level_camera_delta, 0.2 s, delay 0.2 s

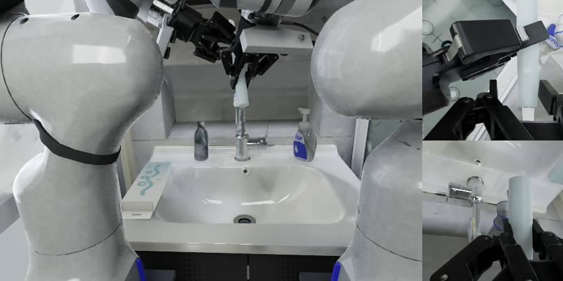R 63 112 709, -21 85 49, -96 -9 -25, 27. L 60 49 733, 84 54 0, -35 55 76, 54. Camera 375, -2 34 94, 100 5 0

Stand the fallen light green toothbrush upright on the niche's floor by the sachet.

R500500500500500500473 L505510508501499500501
